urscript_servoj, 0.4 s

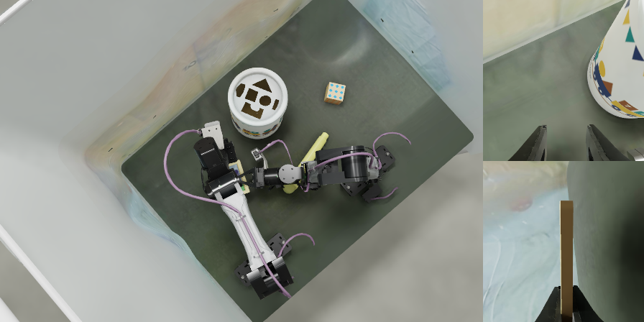R joints 55 116 26 78 1 88, 253 122 89, 58 79 -20, -9 -19 -98, 4. L joints -13 85 72 -39 12 8, 377 108 221, 54 -33 -78, -45 -89 7, 26. Camera 182 172 1480, 8 -7 -99, -64 -77 0
servoj([0.9560, 2.0298, 0.4584, 1.3661, 0.0255, 1.5373]) # right
rq_move(243) # right
servoj([-0.2320, 1.4836, 1.2493, -0.6818, 0.2014, 0.1425]) # left
rq_move(181) # left

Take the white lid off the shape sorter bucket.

servoj([0.9579, 2.0241, 0.4564, 1.3707, 0.0302, 1.5351]) # right
rq_move(255) # right
servoj([-0.4587, 1.6542, 1.5815, -0.7854, -0.0677, -0.1086]) # left
rq_move(146) # left
